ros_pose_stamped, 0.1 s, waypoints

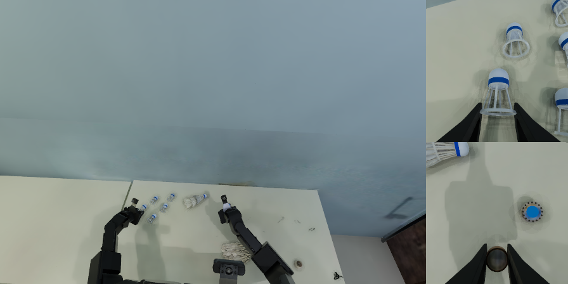R 484 7 54, 48 25 -84, 43 -90 -2, 23. L 463 498 29, 66 -24 -71, -35 -94 -1, 35. Camera -78 41 1257, 68 5 -73, 8 -100 1
right_pose: {position: {x: 0.4844, y: 0.0072, z: 0.0545}, orientation: {x: -0.936, y: -0.209, z: -0.273, w: 0.072}}
right_gripper: {position: 0.0227}
left_pose: {position: {x: 0.4632, y: 0.4979, z: 0.0287}, orientation: {x: 0.909, y: -0.166, z: 0.376, w: 0.063}}
left_gripper: {position: 0.0354}

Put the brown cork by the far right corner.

right_pose: {position: {x: 0.5248, y: -0.1199, z: 0.0745}, orientation: {x: -0.950, y: -0.089, z: -0.297, w: 0.029}}
right_gripper: {position: 0.0187}
left_pose: {position: {x: 0.4650, y: 0.5001, z: 0.0307}, orientation: {x: 0.909, y: -0.161, z: 0.379, w: 0.066}}
left_gripper: {position: 0.0556}
